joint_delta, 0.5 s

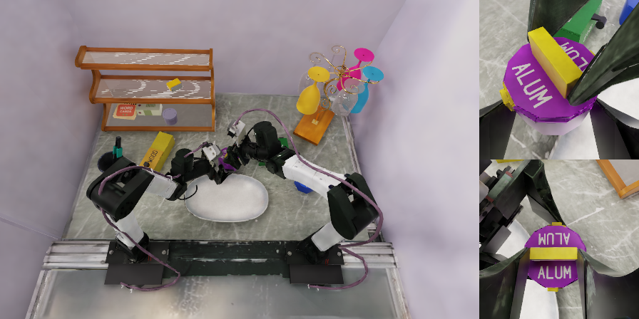R joints 35 90 56 5 -26 -14, 323 3 154, 38 81 -44, 90 -43 -1, 50. L joints -33 100 30 58 25 5, 317 14 93, 51 -84 -18, -85 -52 3, 78. Camera -156 5 976, 48 -4 -87, 0 -100 5

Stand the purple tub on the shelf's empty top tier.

R502488504515516513458 L498491498532477487458
